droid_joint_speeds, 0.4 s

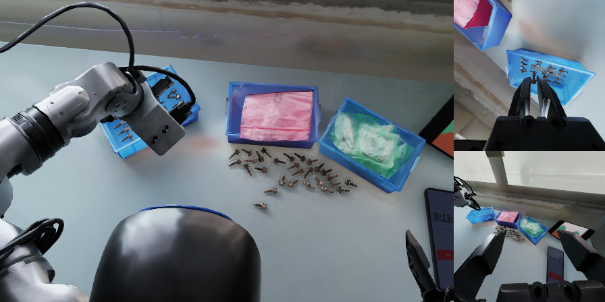R joints 13 -14 -72 -40 24 48 79, 164 -277 204, 90 35 -26, 35 -93 -4, 82. L joints -82 60 -79 7 8 -3 -56, 336 113 88, 24 -18 -95, -67 68 -29, 9. Camera 29 -26 880, 30 3 -95, 8 -100 0

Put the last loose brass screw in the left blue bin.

[0.00, 0.00, 0.00, 0.00, 0.00, 0.00, 0.00, 0.00, 0.07, -0.02, -0.03, 0.20, 0.06, -0.19, 0.15, 1.00]
